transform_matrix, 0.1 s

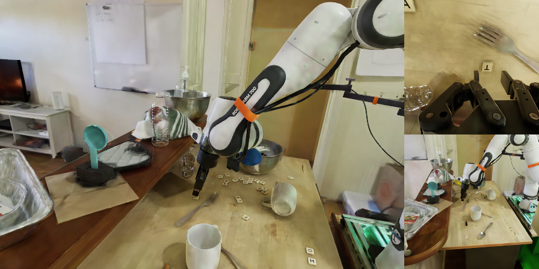R 599 -108 39, 24 2 -97, -14 99 -1, 41. Camera 408 570 497, 25 -91 -34, -96 -28 5
matrix: -0.961 -0.135 0.242 0.599 -0.135 0.991 0.019 -0.108 -0.242 -0.015 -0.970 0.039; gripper: 0.041

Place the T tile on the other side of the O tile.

matrix: -0.959 -0.150 0.239 0.598 -0.146 0.989 0.036 -0.108 -0.241 0.000 -0.970 0.034; gripper: 0.040
